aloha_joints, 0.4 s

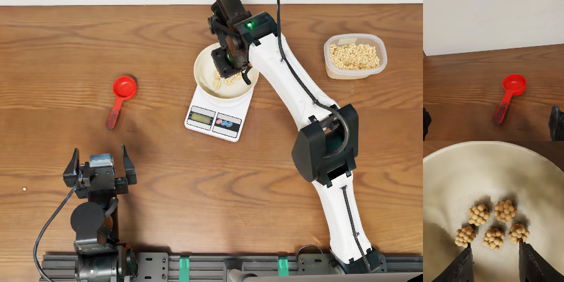R joints 27 139 134 -66 0 3, 485 8 121, 28 13 -95, 43 -90 0, 31. L joints 6 1 1 -8 -4 9, 238 290 177, 98 18 -13, 15 -97 -17, 90. Camera 22 43 905, 32 1 -95, 1 -100 -1
[0.105, 0.015, 0.016, -0.132, -0.069, 0.165, 1.00, 0.480, 2.430, 2.335, -1.150, 0.007, 0.050, 0.35]

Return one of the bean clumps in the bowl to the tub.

[0.105, 0.015, 0.016, -0.132, -0.069, 0.165, 1.00, 0.469, 2.413, 2.327, -1.136, 0.013, 0.053, 0.36]
